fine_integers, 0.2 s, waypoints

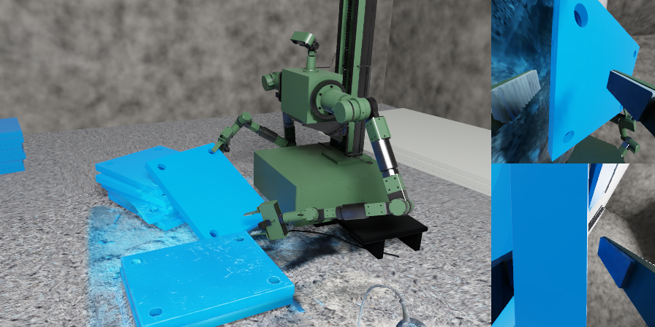R 389 -273 256, 71 61 -35, -7 56 82, 65. L 361 203 92, 62 -69 -38, 25 -28 92, 83. Camera 938 1742 965, -32 -88 -34, -94 34 0
38944,-27335,25564,3917,20874,11435,6528,36067,20330,9194,18598,7151,4807,8324

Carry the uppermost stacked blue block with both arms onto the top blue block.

38939,-27454,25362,3912,20890,11423,5074,36082,20329,9215,18597,7146,4810,8320
